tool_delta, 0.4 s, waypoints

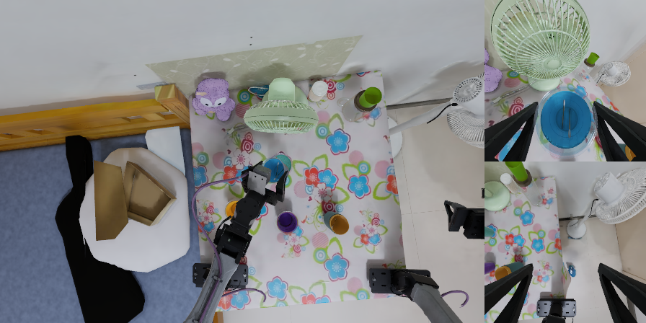R 514 741 -56, 1 87 50, 100 -2 1, 90. L 31 820 36, 48 38 79, 87 -33 -37, 77. Camera 1057, -7 99 7, 100 7 0

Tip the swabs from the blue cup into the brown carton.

L506459458498504488499
